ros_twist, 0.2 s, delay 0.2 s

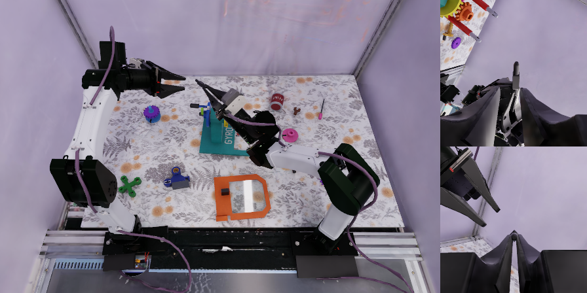R 354 67 366, 56 70 45, 61 -71 35, 7. L 383 146 360, 45 -78 -43, 51 -17 84, 22. Camera -194 15 965, 51 2 -86, 1 -100 -1

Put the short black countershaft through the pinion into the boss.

right_twist: {linear: {x: 0.000, y: 0.000, z: 0.000}, angular: {x: 0.00, y: 0.00, z: 0.00}}
right_gripper: {position: 0.000}
left_twist: {linear: {x: 0.001, y: -0.001, z: -0.002}, angular: {x: 0.00, y: 0.00, z: 0.00}}
left_gripper: {position: 0.022}
